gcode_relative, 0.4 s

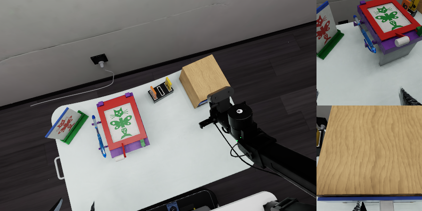R 401 -250 95, 76 7 -65, 9 -100 -1, 0. L 249 242 217, 74 -36 -57, -44 -90 0, 86. Camera 303 -3 807, 21 -9 -97, -34 -94 1

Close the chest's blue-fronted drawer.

T1 G91 G1 X-59.7 Y-5.9 Z44.6 A0.0 B-0.1 C0.0 S66.5
T2 G91 G1 X0.0 Y0.0 Z0.0 A0.0 B0.0 C0.0 S87.4
